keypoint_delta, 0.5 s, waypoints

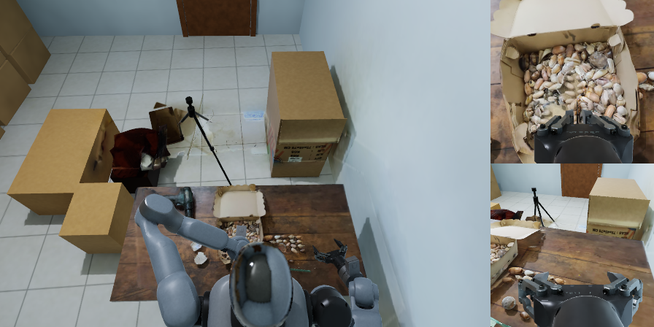R 359 1225 401, -23 57 79, 96 0 28, 103. L -10 1348 414, 3 95 30, 100 0 -10, 17. Camera 1393, 0 83 56, 100 -1 0

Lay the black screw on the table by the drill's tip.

L500517501483501500516501497
